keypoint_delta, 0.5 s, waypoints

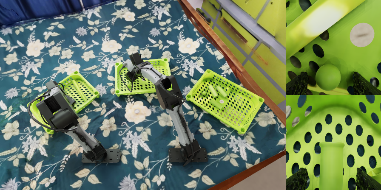R -107 934 661, -44 83 36, 64 1 77, 56. L -478 950 429, -16 98 9, 50 0 87, 55. Camera 966, -2 88 48, 100 2 0

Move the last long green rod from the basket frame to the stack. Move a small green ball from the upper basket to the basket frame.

R500508501501502499508501505 L495499500499499508493500501
